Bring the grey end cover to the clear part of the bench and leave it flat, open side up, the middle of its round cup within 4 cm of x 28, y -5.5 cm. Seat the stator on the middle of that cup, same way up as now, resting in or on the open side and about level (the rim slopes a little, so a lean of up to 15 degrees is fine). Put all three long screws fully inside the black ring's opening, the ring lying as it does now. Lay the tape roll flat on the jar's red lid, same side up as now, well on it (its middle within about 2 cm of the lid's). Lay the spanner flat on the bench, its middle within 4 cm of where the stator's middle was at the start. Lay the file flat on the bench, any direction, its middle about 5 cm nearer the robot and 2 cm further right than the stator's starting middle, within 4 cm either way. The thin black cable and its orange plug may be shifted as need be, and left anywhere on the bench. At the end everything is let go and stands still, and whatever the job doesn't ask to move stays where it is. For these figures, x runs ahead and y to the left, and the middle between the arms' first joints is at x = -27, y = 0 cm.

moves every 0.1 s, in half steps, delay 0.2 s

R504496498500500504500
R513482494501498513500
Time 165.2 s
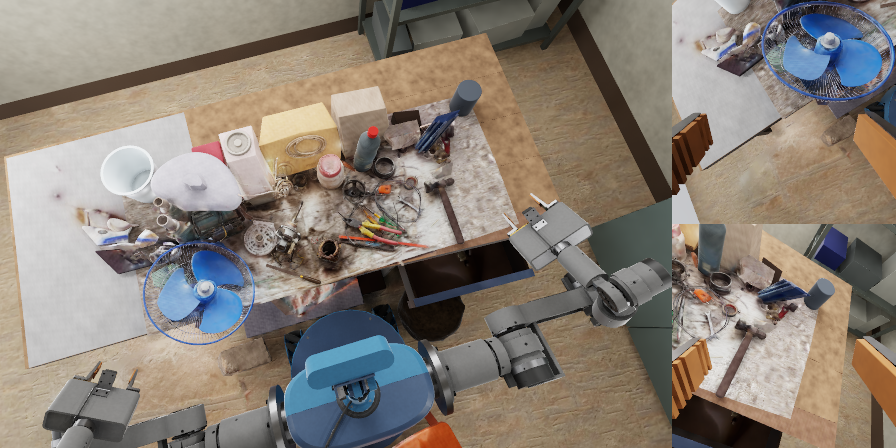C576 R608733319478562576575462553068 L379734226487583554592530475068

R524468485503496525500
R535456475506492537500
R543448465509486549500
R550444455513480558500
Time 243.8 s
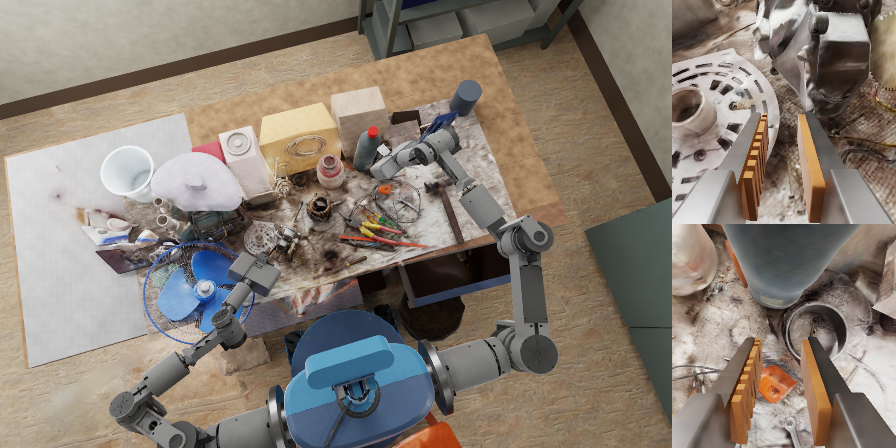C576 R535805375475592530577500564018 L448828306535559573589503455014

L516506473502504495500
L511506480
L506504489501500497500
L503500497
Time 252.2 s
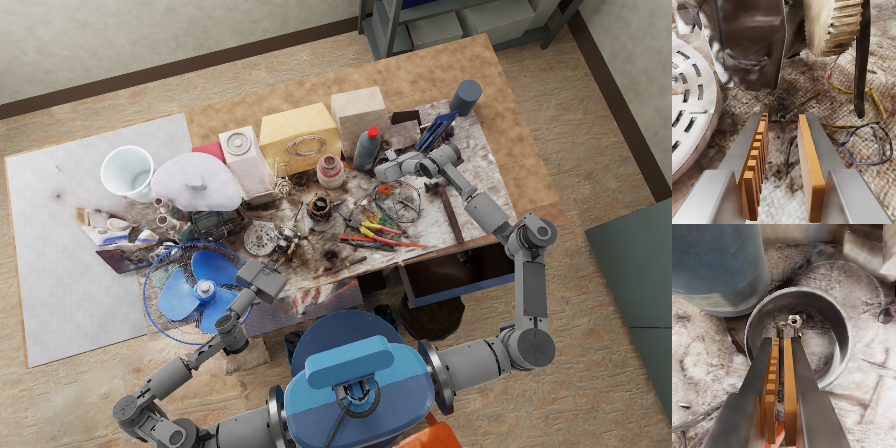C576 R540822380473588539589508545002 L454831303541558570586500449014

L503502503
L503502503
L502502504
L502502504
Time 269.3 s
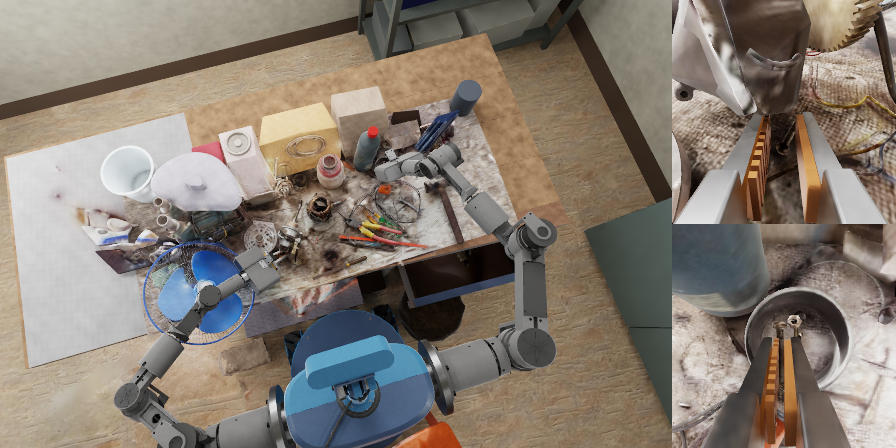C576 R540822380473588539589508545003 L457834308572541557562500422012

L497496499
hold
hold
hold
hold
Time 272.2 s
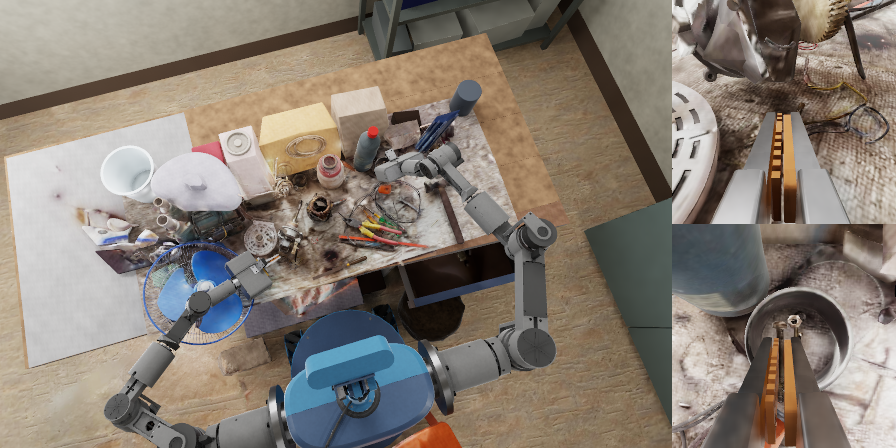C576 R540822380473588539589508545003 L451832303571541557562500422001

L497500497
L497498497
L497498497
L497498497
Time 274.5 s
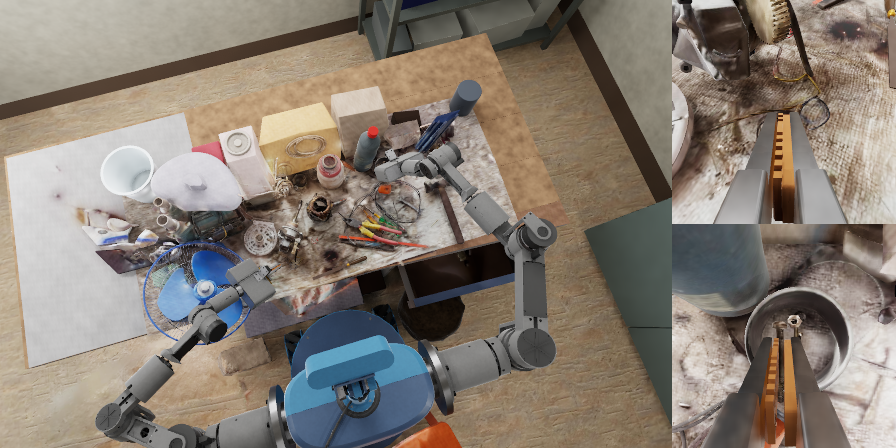C576 R540822380473588539589508545003 L454827295564555553564499423000

L525500493
L528500494498500505500
L525500493498498505500
L527500492499498503500
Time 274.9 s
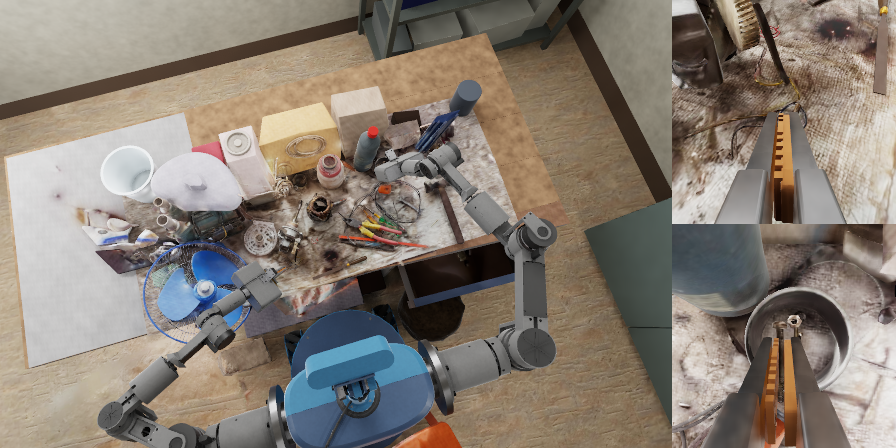C576 R540822380473588539589508545003 L458827293562559553565499424000

L528500494497498503500
L518500496
L518500501501500502500
L524502505499498503500
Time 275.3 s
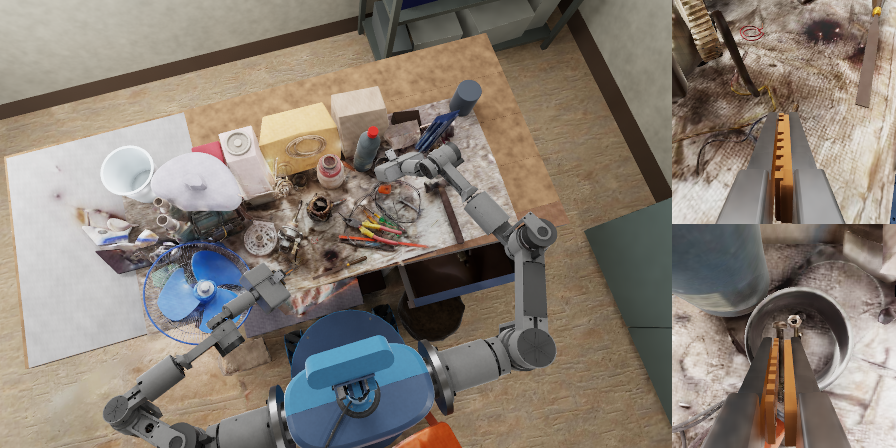C576 R540822380473588539589508545003 L464827292559561552567499425000

L528502505499498503500
L528502505499498503500
L528502505499498503500
L527502505499498503500
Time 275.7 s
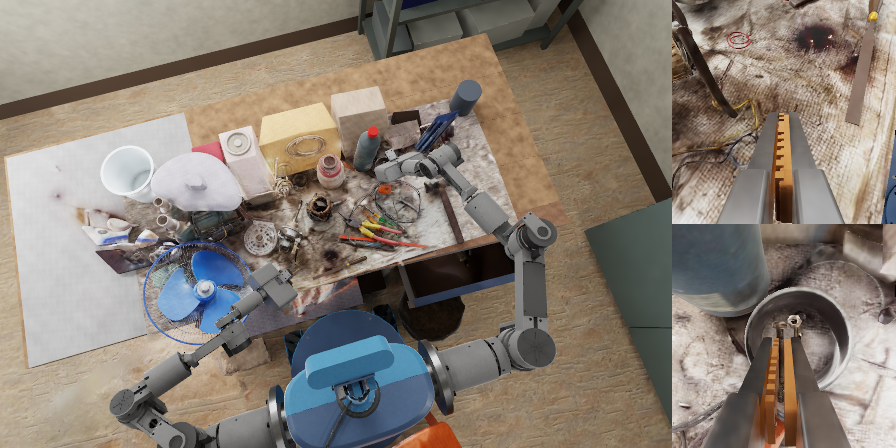C576 R540822380473588539589508545003 L469828292557563553568500427000

L524502505
R498502505 L523504507
R497504508 L523506512
R495504509 L524506513
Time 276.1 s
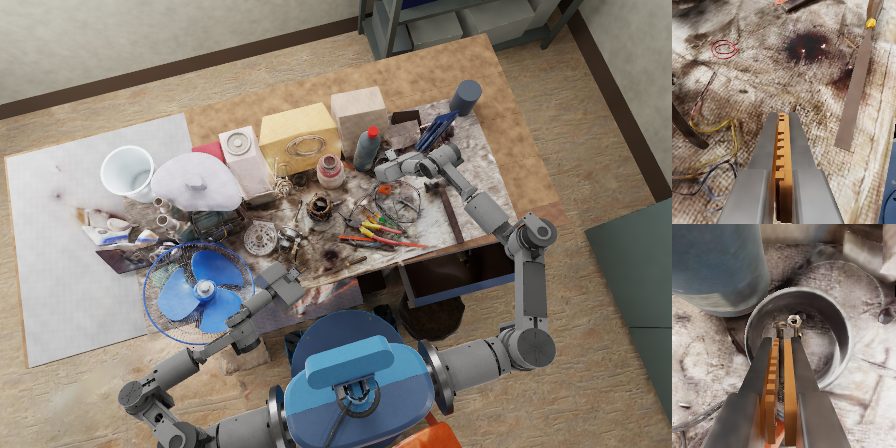C576 R540822381473588539589508545003 L474828293556564553569500427000

R495504509 L525504513
R493506510 L525504513
R493506510 L524506513
R495514504 L518506510
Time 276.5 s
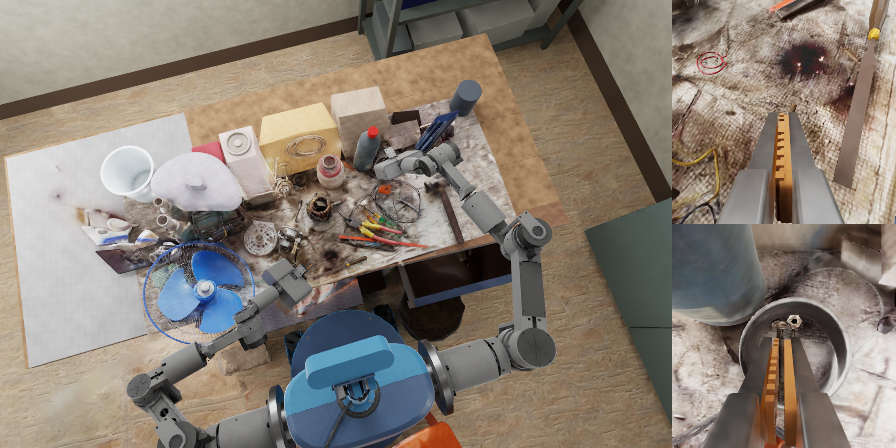C576 R540823383473588539589508545003 L479830296556564553569500427000

R498524501 L512504503
R499528498 L508504503
R499528498 L509506505
R500528500 L509506505
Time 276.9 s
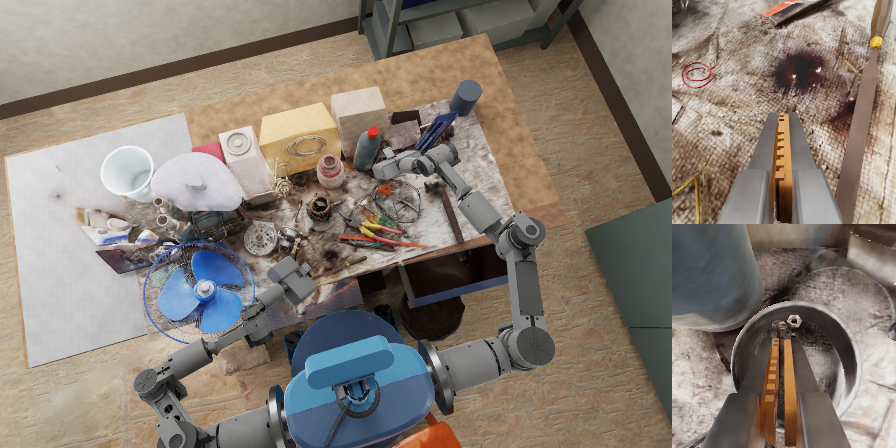C576 R539827384472588539589508545003 L483831298556564553569500427000

R500522500 L508504503
R500510500499500498514 L503502501500498500514
R500502500500500500508 L500500500500498500513
hold
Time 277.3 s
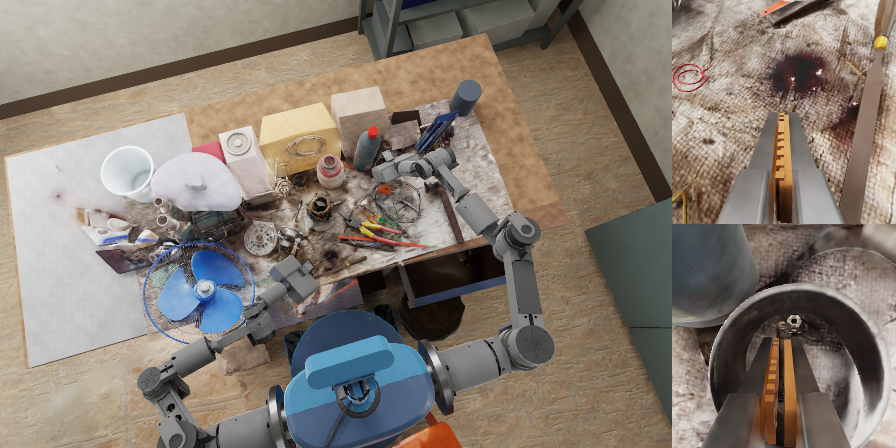C576 R539831384472588539589508545006 L484832299556564553569500428005

hold
hold
hold
hold
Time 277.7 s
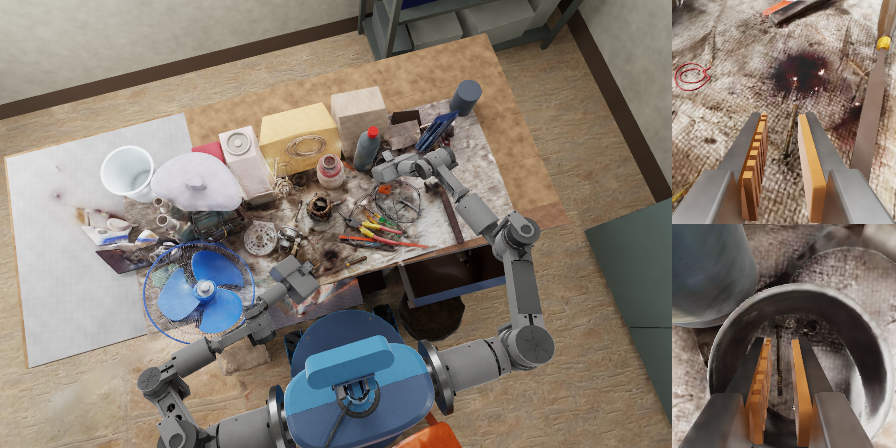C576 R539832384472588539589508545009 L484832299555564553569500428014

R499470498 L476470487494504505500
R500438500 L455440472489506509500
R486426478499490498500 L435432468484508518500
R470426452498478496500 L423432465480512524500
R465426443498474495510 L420430464480510524500
R464426440496474495510 L420430464480510524500
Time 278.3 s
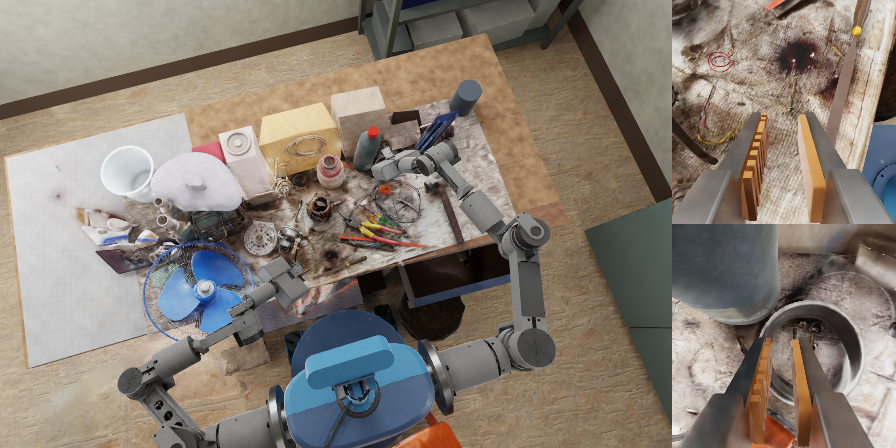C576 R536819380471589537586507550009 L473820292551575543564500423014

R478458466497484499500 L456458480489506514500
R498490495 L493488499
hold
hold
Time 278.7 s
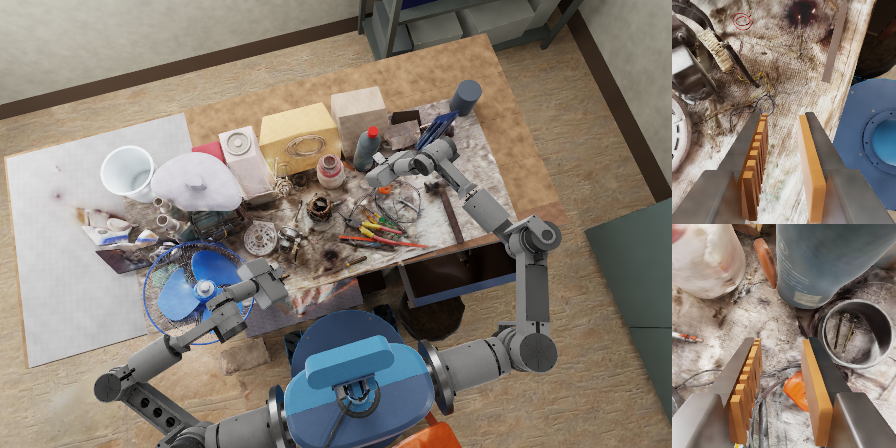C576 R530808370468590530578507562019 L461810287542585532560500420014

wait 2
R485506487501494497500
R449520451500472491500
R408536403497446484500
R382548360497430479500
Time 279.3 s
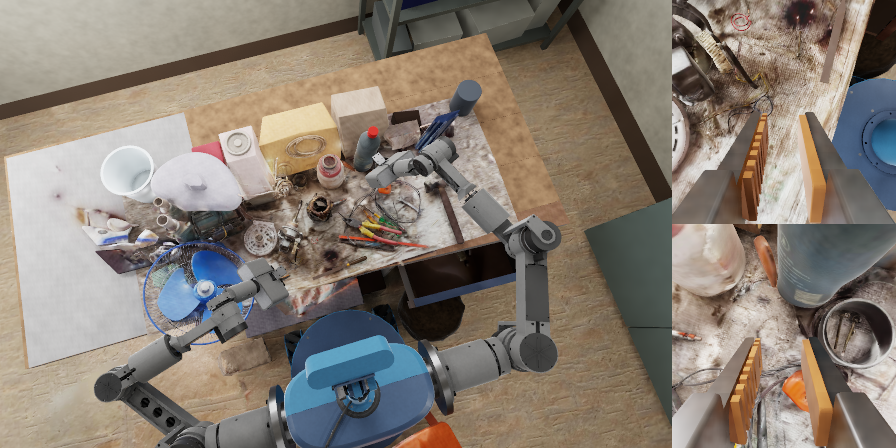C576 R528809368468590529575505566019 L461810287542585532560500420014

R372552325497418479500
R382548308496410482500
R399542306498412486500
R422532322497424488500
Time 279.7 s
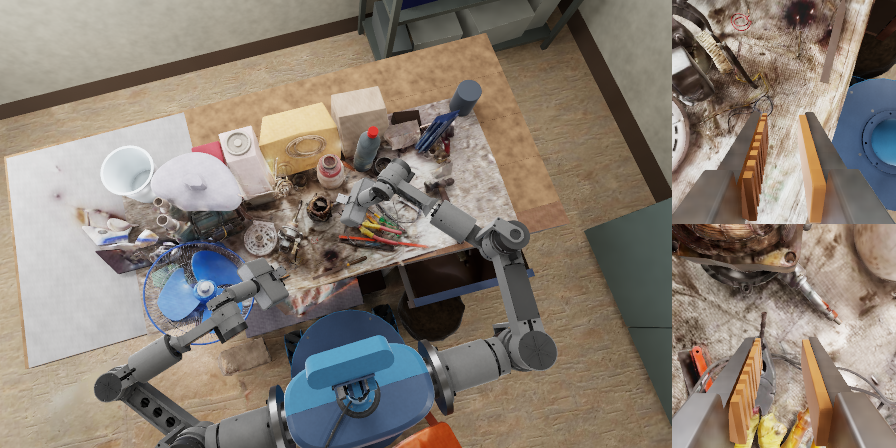C576 R504819336471595510527498596019 L461810287542585532560500420014

R446520357499440492500
R469510413498464496500
R490504467499488498500
R500502496
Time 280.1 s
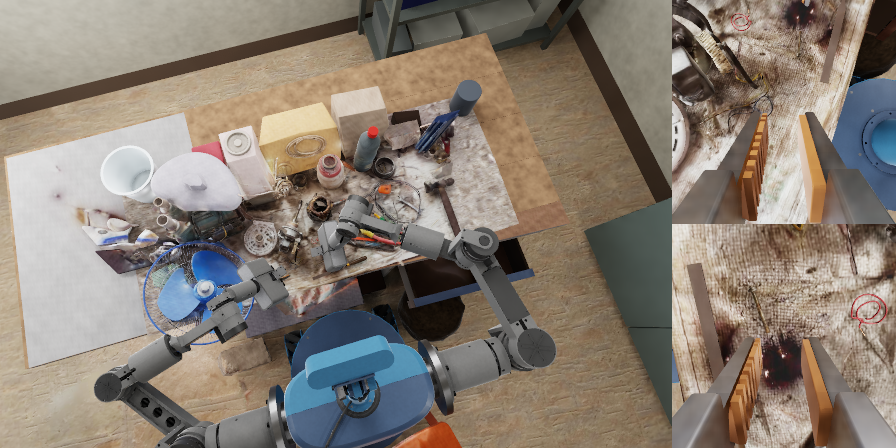C576 R488825300478597494472500596019 L461810287542585532560500420014

R500500500
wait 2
R497510497500490500500
R491522495500482500500
R489526494500482500500
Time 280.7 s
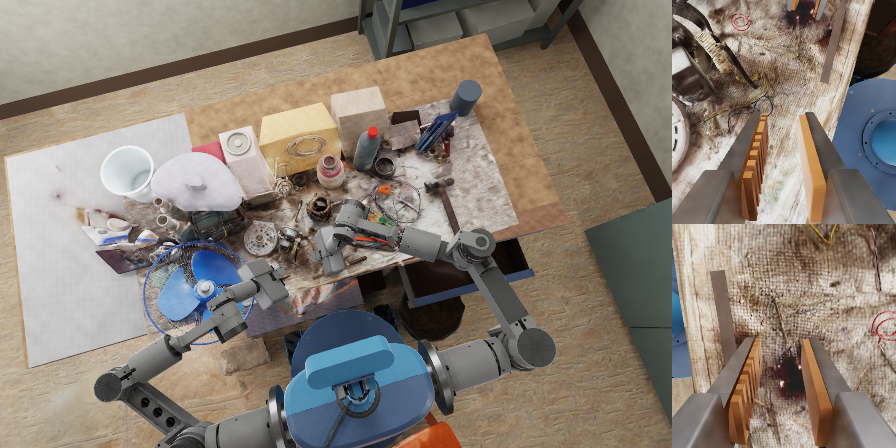C576 R488826300478597493468500595019 L461810287542585532560500420014

R491518495500486500500
R491518495500486500500
R491522495500482500500
R490524492497482499500
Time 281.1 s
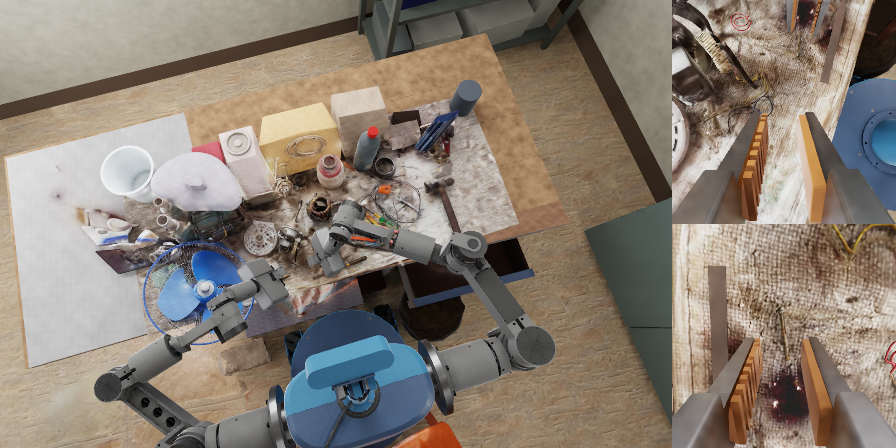C576 R486830299480597491458500591019 L461810287542585532560500420014

R490518493497488499500
R494514496
R497512497
R499506498500500500481
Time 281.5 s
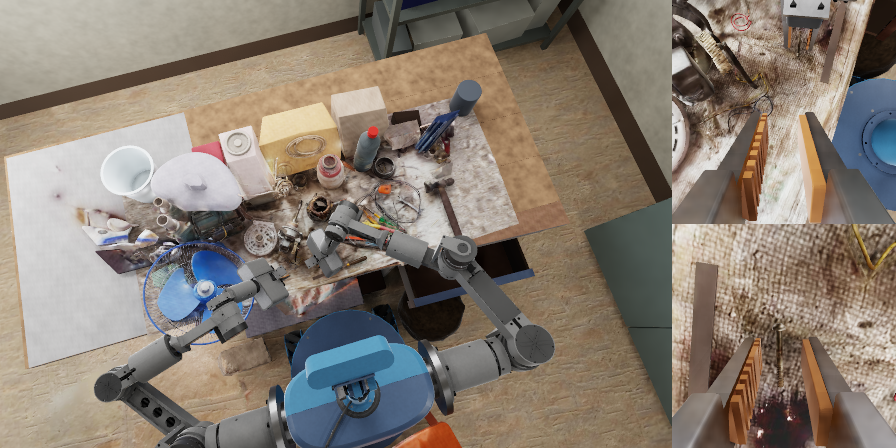C576 R484835298481598488449500586019 L461810287542585532560500420014

R500502500500500500481
hold
hold
hold
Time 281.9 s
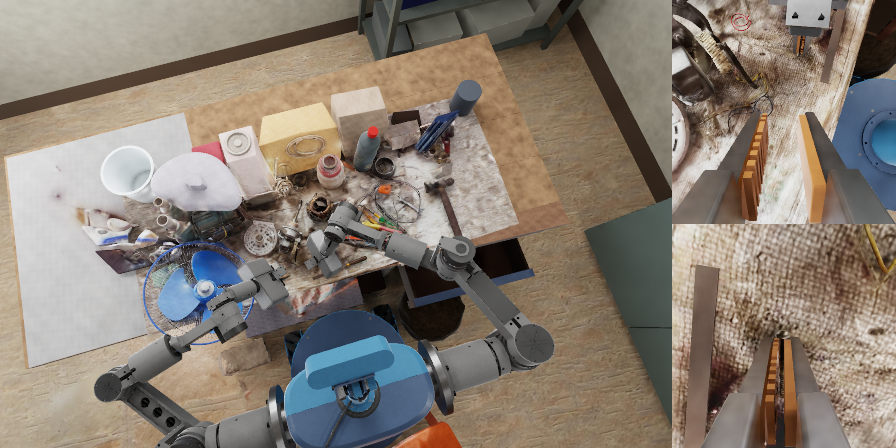C576 R484836298481597488449501586002 L461810287542585532560500420014

R500484500
R500468500
R514452522501512502499
R531440545500526504499
R537438553500530504499
R536438554499528503499
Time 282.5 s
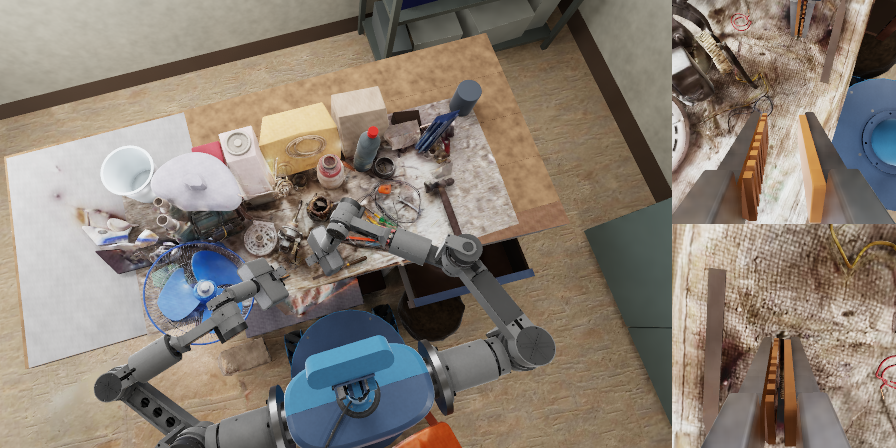C576 R487826302479597490457500590002 L461810287542585532560500420014

R521464532499516503499
R506492508
hold
hold
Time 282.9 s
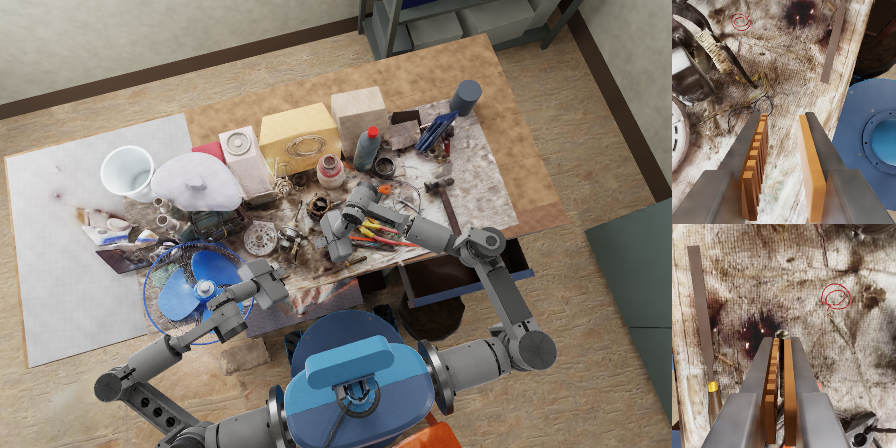C576 R492818309476597493469500595002 L461810287542585532560500420014

hold
R502500505500502500499
R507502521500510500499
R515504542502524499499
R521506561504534500499
R530508576504542500499
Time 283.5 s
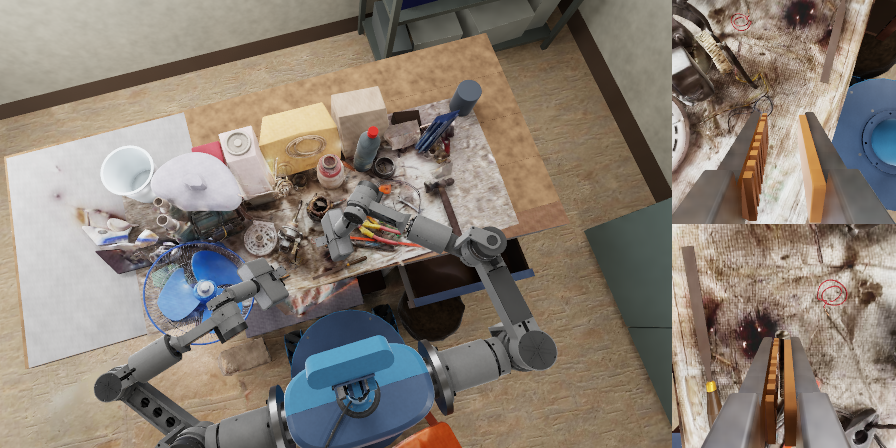C576 R493819312475597494475500597002 L461810287542585532560500420014

R540510587503550503499
R546510598504556505499
R557508606506558504499
R566508606507560506499
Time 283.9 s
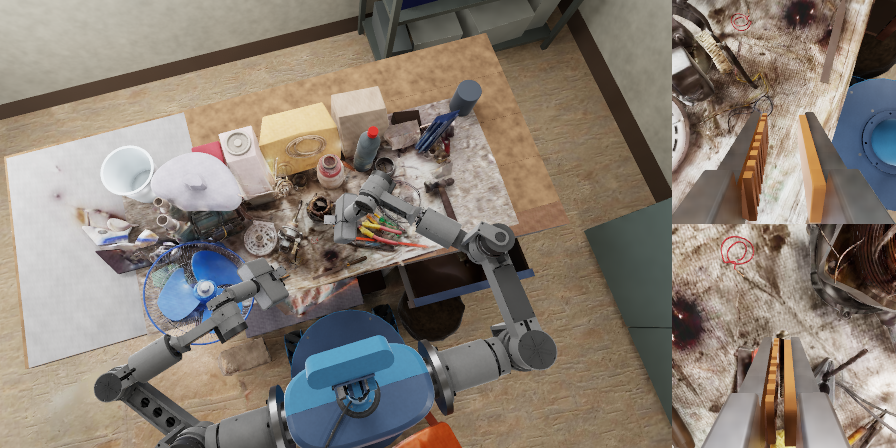C576 R500820329474596506511497599002 L461810287542585532560500420014

R573506608508564507499
R578504605506562508499
R583502601507558510499
R584502594509556509499
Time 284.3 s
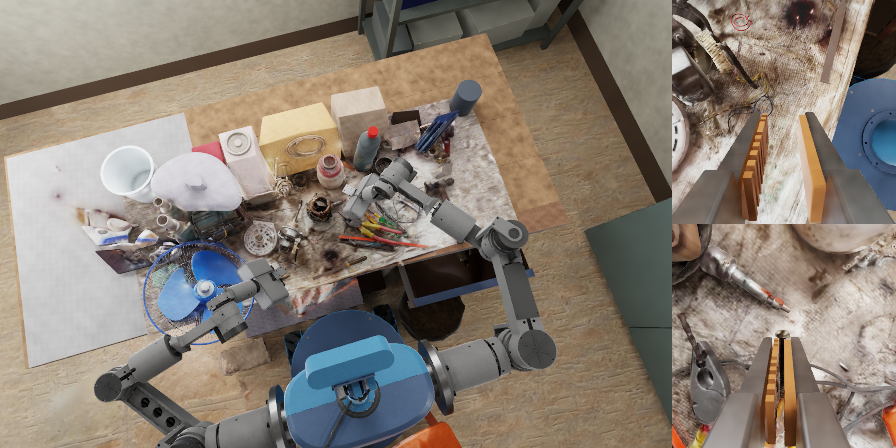C576 R514822353476594523556494582002 L461810287542585532560500420014

R582500584507552510499
R574498572507546510499
R569498561506540508499
R557498549506532508499
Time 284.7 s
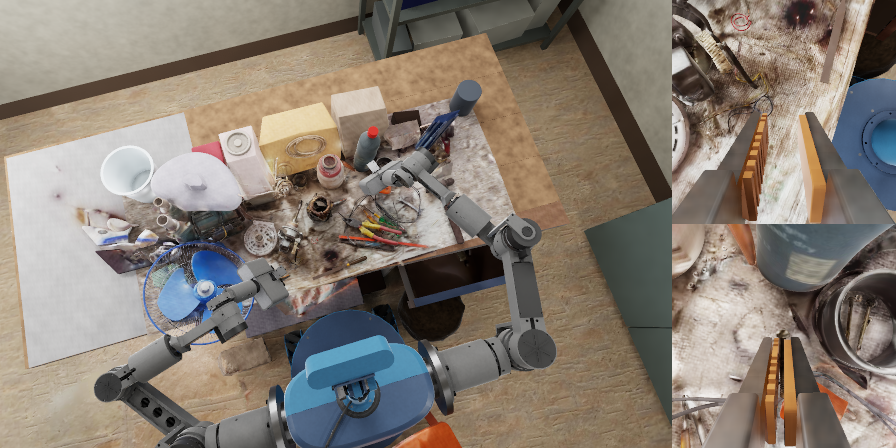C576 R531822372481591537586497552002 L461810287542585532560500420014

R542500534505524506499
R526500519503512503499
R510500507
hold
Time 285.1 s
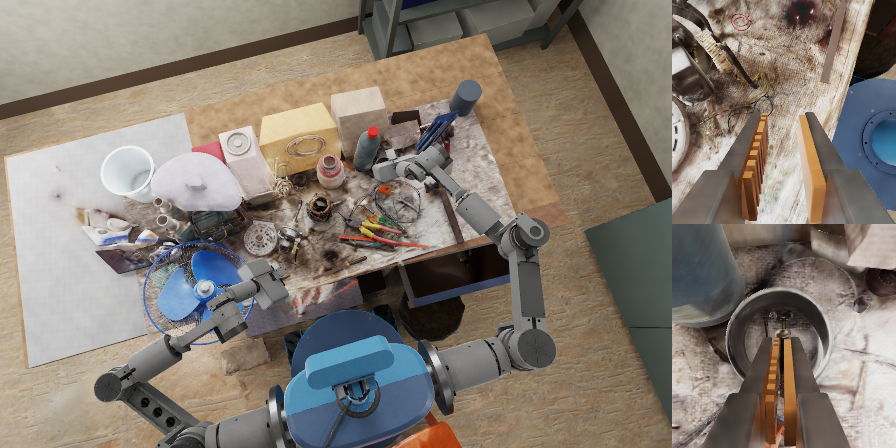C576 R543822382486588544595500531002 L461810287542585532560500420014

hold
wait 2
R498504510
R496508521
R495508522
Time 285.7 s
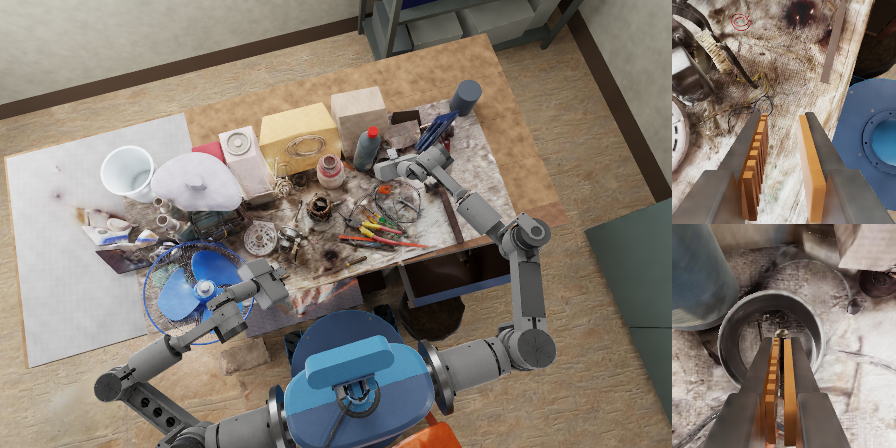C576 R543822383486588545595500530002 L461810287542585532560500420014

R496516511
R496526502
R499528498
R499528498
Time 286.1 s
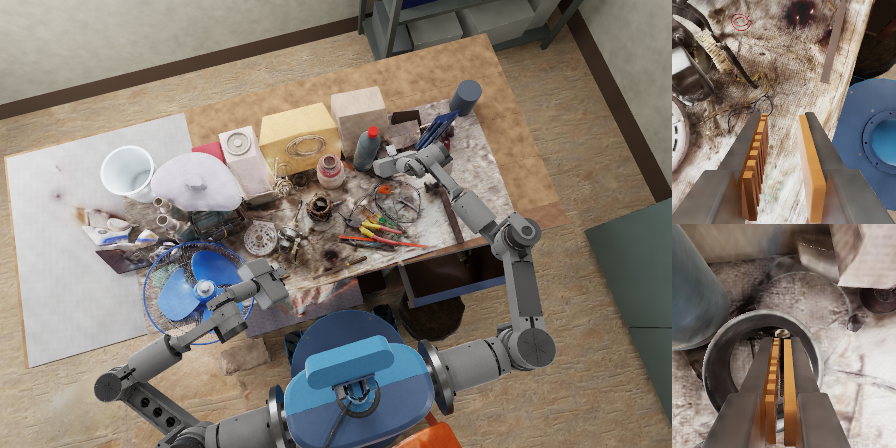C576 R543825386486588545595500530002 L461810287542585532560500420014

R500526500
R500518500
R500506500500500500514
R500500500500500500509
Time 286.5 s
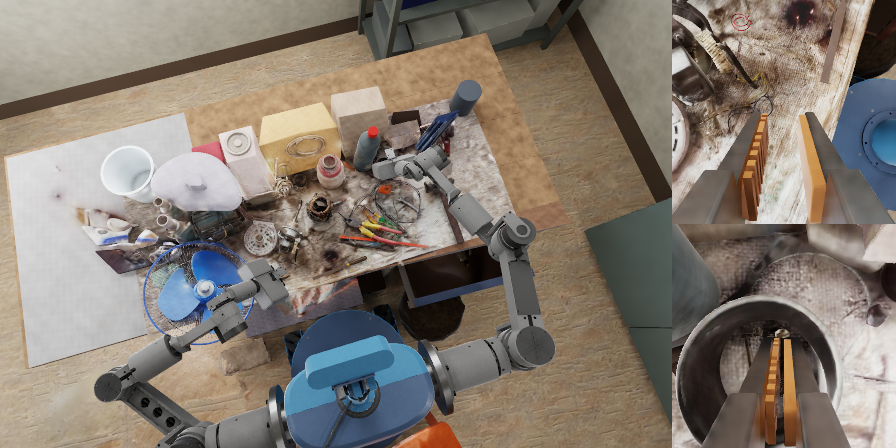C576 R542831386486588545595500530002 L461810287542585532560500420014

hold
hold
hold
hold
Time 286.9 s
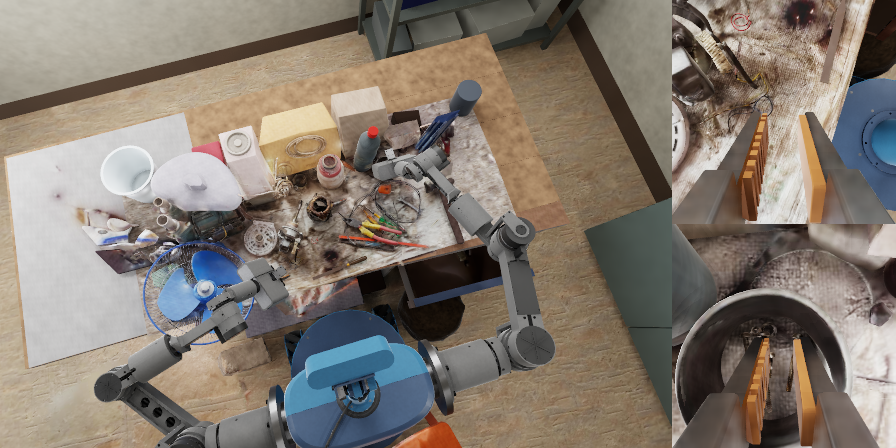C576 R542831386486588545595500530011 L461810287542585532560500420014

hold
R500468500
R500434500
R504442494495490498511
R508460488489482496512
R506480493495490498500
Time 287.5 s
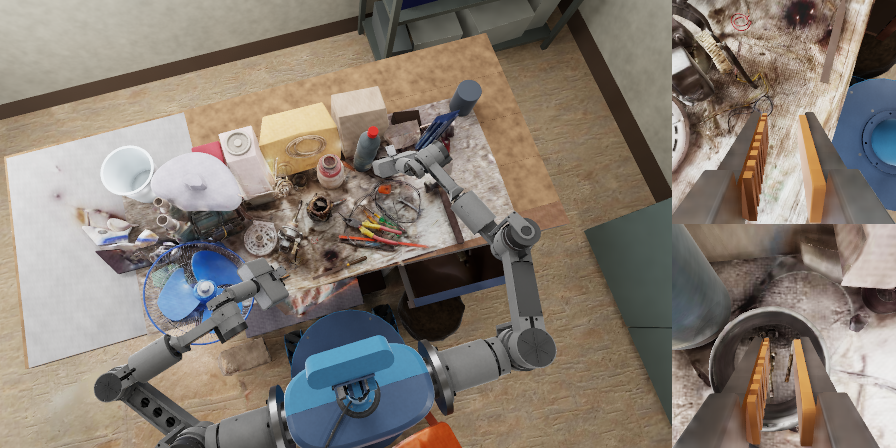C576 R542821385485589543594499535019 L461810287542585532560500420014

R500494500
hold
hold
hold
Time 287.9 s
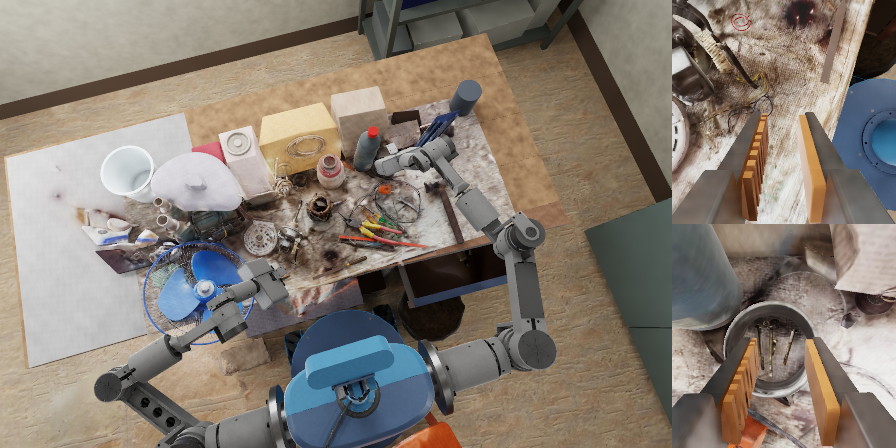C576 R543819384484590540592499539022 L461810287542585532560500420014

hold
R509504487497494497500
R531514451489476490500
R554522412481456482500
R575524385475446478500
R582518375474444481500
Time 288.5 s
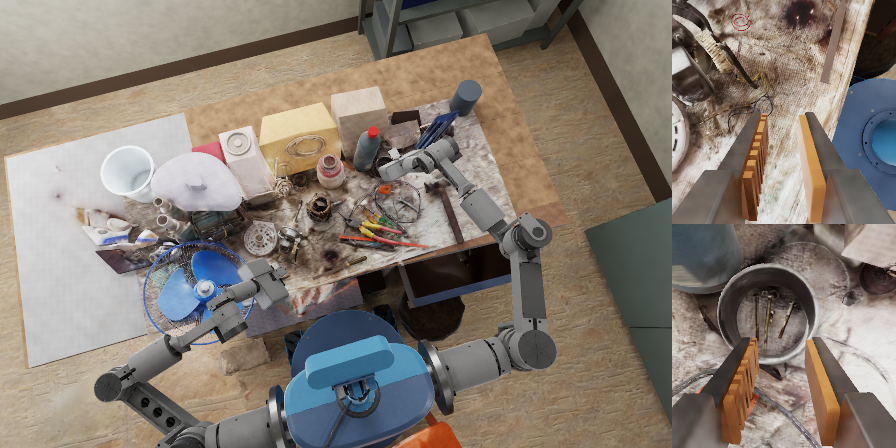C576 R548821377484593532586497552022 L461810287542585532560500420014

R571510386478450486500
R548506426485470491500
R519502474495490498500
R505500496
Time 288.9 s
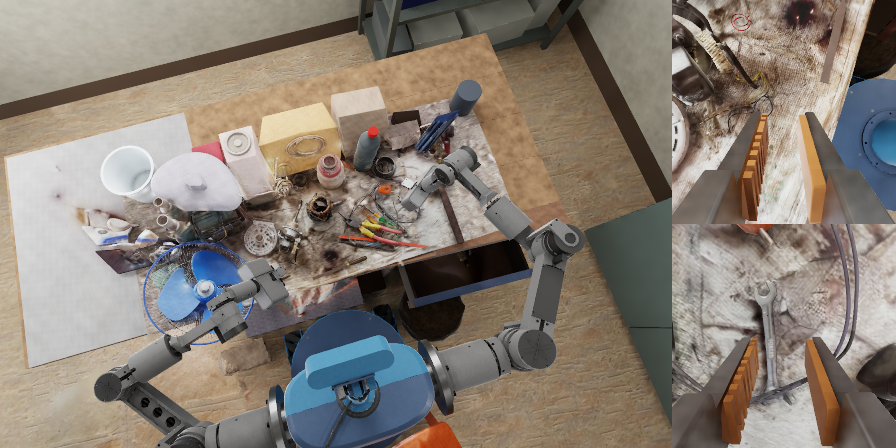C576 R563824351489599509557499582022 L461810287542585532560500420014

hold
hold
hold
R498512501
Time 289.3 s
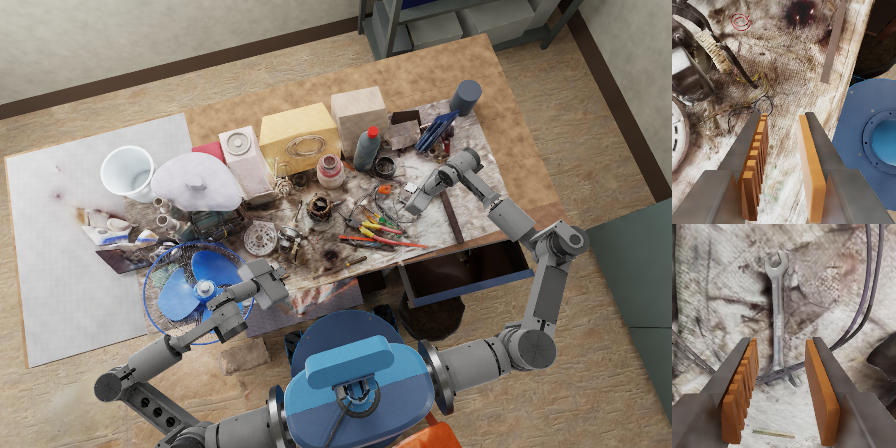C576 R564825350489599508557499582022 L461810287542585532560500420014

R496524500
R496528500
R496526500
R495526498
R495528498
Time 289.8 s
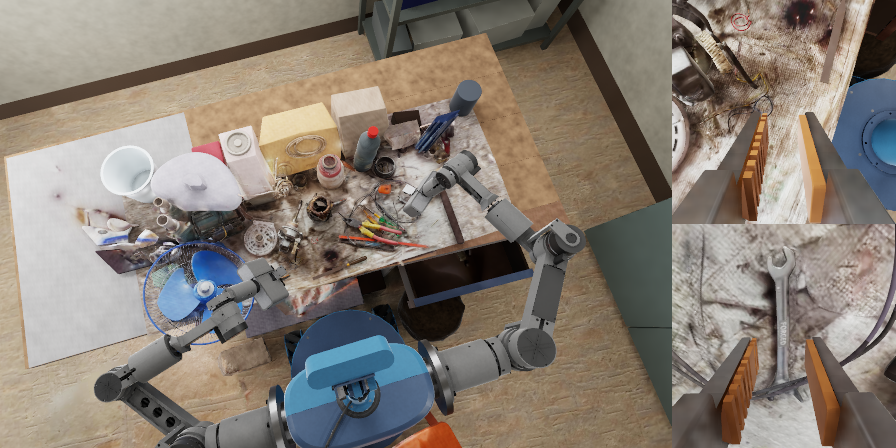C576 R563829350488599508557500582022 L461810287542585532560500420014

R496526500
R497518499
R500512500
R500506500500502500478
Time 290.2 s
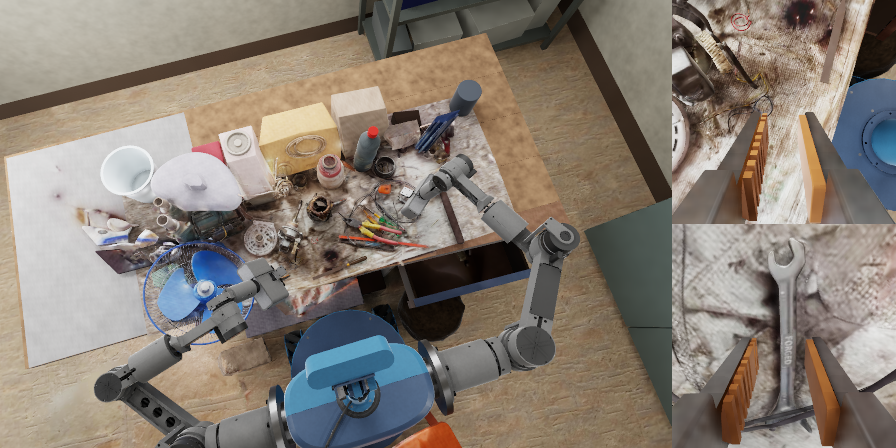C576 R562835350488599508557500582022 L461810287542585532560500420014

R500502500500502500478
R500500500500500500494
R500500500500500500493
R500500500500500500493
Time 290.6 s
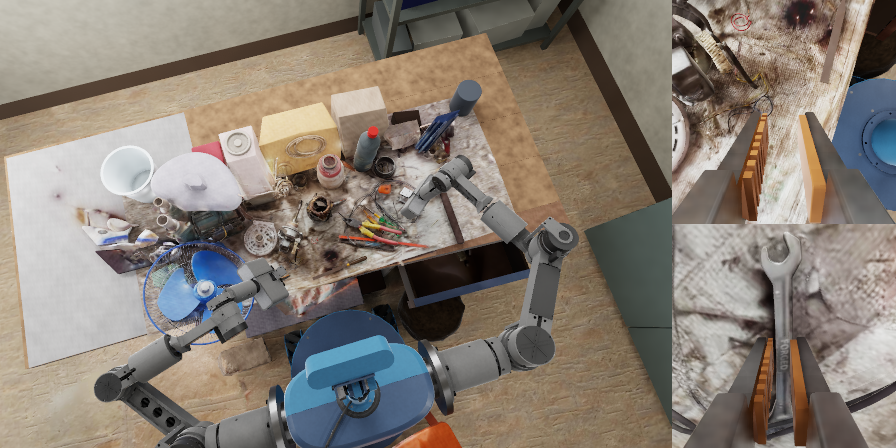C576 R562836350489599508557500582008 L461810287542585532560500420014

R487500501
R476498500
R471496500
R472496502
R477498502
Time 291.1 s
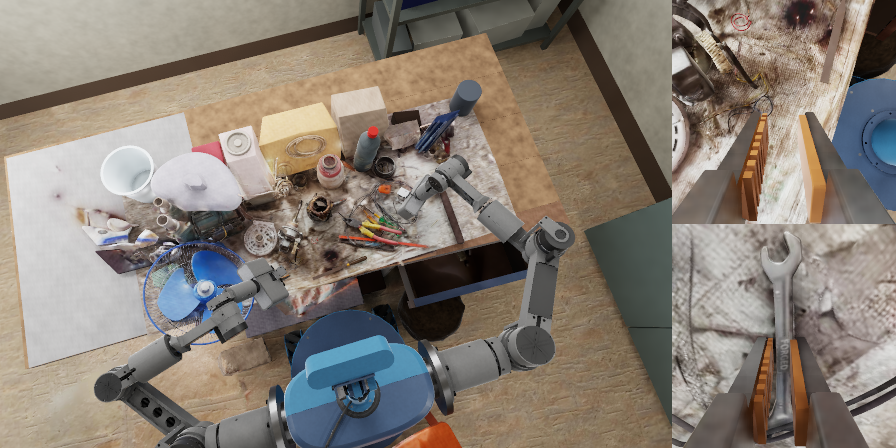C576 R559836350488599508557500582008 L461810287542585532560500420014

R489468500
R497440499
R472440482500484500493
R444448464500470500493
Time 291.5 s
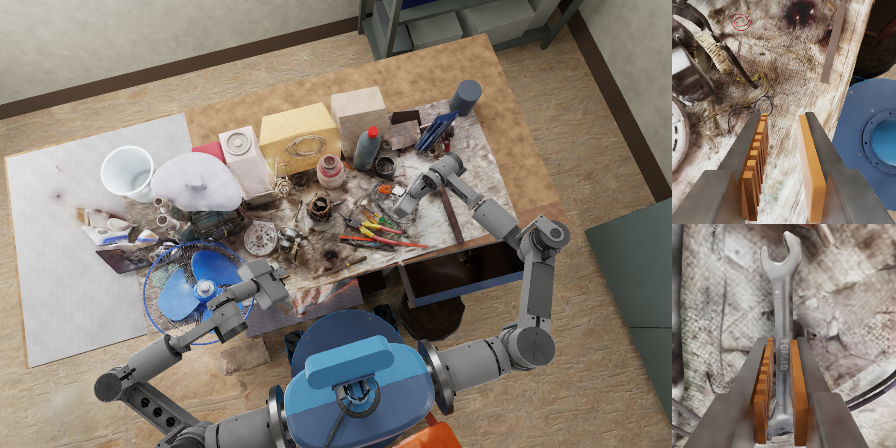C576 R555829350489599508557500582008 L461810287542585532560500420014

R435448457500466500493
R435450457500466500493
R435450457500468500493
R436450456500466500493
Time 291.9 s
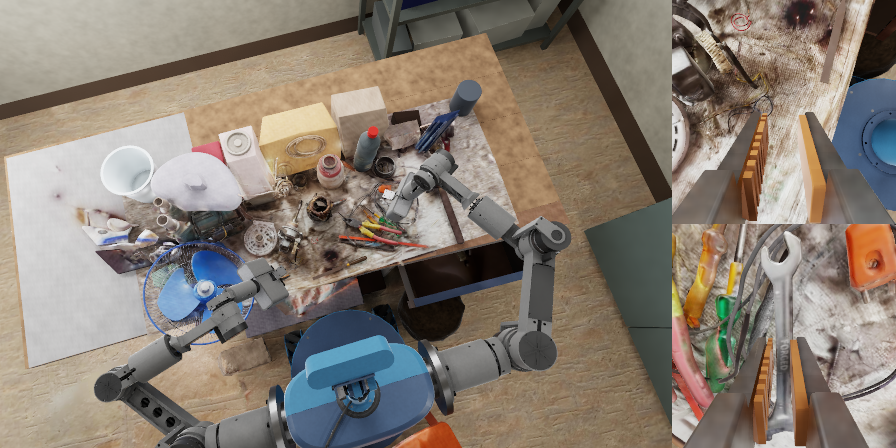C576 R544819343488599506539500592008 L461810287542585532560500420014

R462472475500480500493
R491492495
hold
hold
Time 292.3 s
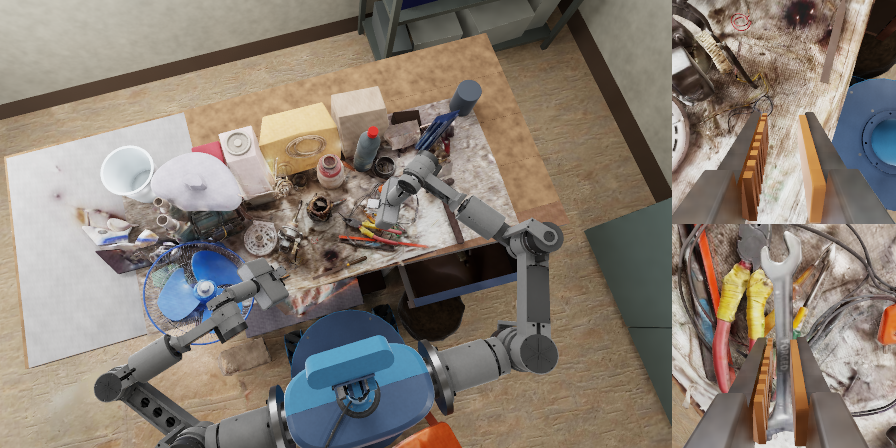C576 R534811335486599503521500598008 L461810287542585532560500420014

hold
R490506498500498500493
R463518486500488500493
R430532470499476498493
R405544455501470497493
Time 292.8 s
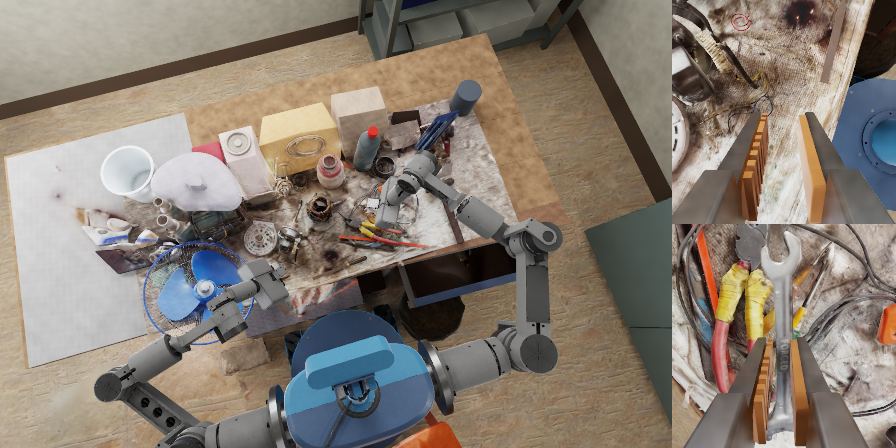C576 R531813334487599502517500598008 L461810287542585532560500420014

R388552437500464500493
R383552421500460500493
R390548412500462500493
R403542412498468501493
